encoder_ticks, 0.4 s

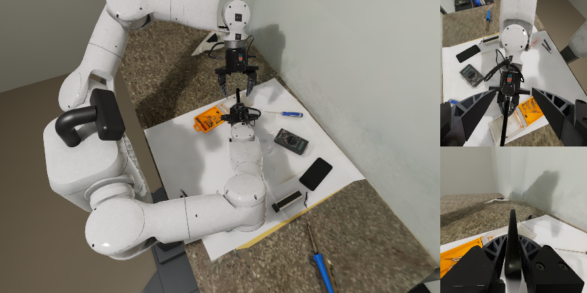R joints -3 -75 -32 -79 91 -12 0, 505 189 76, 39 86 -35, 91 -40 3, 14. L joints 142 56 -134 -71 -66 0 -80, 462 135 236, -14 -46 -88, -96 29 0, 79. Camera 147 -402 919, 21 46 -86, 91 -42 0
2014,1190,1686,1146,3081,1917,2046,14,3659,2689,526,1243,1297,2049,1135,79

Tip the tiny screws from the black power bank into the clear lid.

1964,1198,1744,1229,3211,1973,2185,0,3659,2689,526,1243,1297,2049,1135,80
